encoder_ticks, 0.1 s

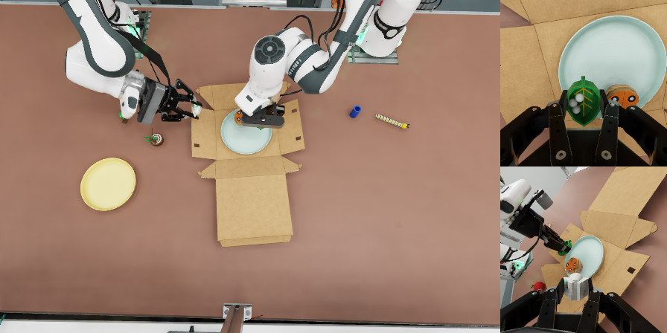R joints 22 7 8 -143 93 138 -89, 388 -154 142, 1 79 -62, 61 -49 -62, 41. L joints -47 27 -2 -115 -1 141 -47, 389 57 74, -2 -2 -100, -4 -100 2, 47. Camera 838 29 927, -32 -1 -95, -2 100 0
2299,2132,2142,426,3107,3620,1033,41,1512,2351,2024,743,2035,3654,1513,47

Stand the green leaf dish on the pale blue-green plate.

2299,2132,2142,426,3107,3620,1033,27,1491,2373,2043,767,2047,3648,1478,33
